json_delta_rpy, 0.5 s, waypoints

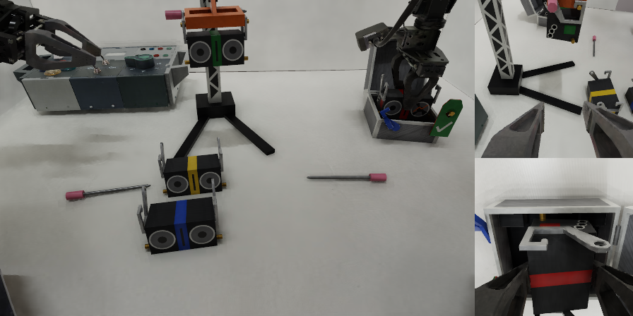R 420 -324 60, -1 -2 -100, 98 -18 -1, 54. L 332 232 178, 15 -92 -36, -99 -16 -1, 35. Camera -108 0 315, 79 2 -61, 1 -100 -2

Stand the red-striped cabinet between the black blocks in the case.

{"right": {"position": {"x": -8.6, "y": 0.9, "z": -19.1}, "rotation": {"roll": 2.0, "pitch": 5.1, "yaw": 0.1}, "grip": 0.18}, "left": {"position": {"x": -0.4, "y": -0.1, "z": -0.9}, "rotation": {"roll": 0.3, "pitch": 0.0, "yaw": 0.1}, "grip": 0.53}}
